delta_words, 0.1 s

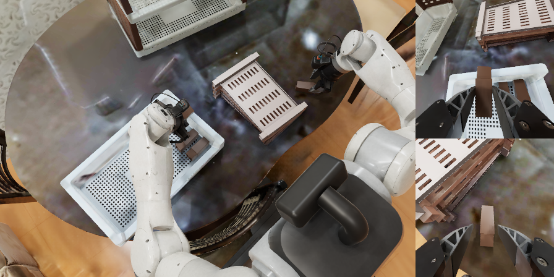R 373 1155 668, -34 94 5, 16 0 99, 48. L -89 1084 505, 25 84 49, 66 23 -72, 29. Camera 1209, 0 93 37, 100 0 0

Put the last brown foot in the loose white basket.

R tipaway 0 open 1 L left 28 down 28 near 2 tipnear 4 ccw 4 tipright 4 close 29
